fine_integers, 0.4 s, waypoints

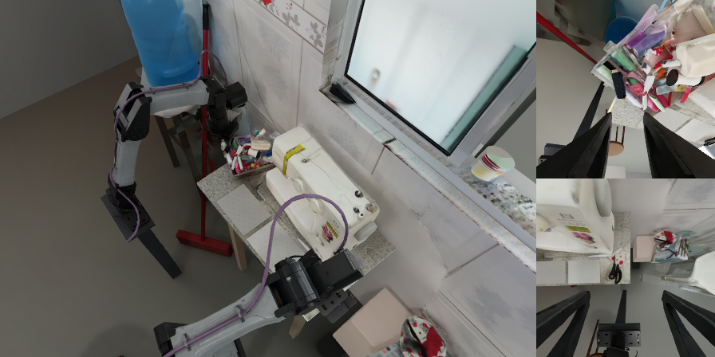R 276 -346 301, 46 1 -89, -2 -100 -2, 90. L 387 255 113, -1 -11 -99, 46 -88 9, 39. Camera 42 -423 1096, 32 41 -85, 78 -62 0
27597,-34625,30057,-30395,416,-7456,8960,38701,25520,11259,29531,7161,-462,3926

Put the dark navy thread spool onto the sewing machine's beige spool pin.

27590,-34622,30056,-30395,416,-7452,8960,38988,25825,11171,30325,9941,2657,3348
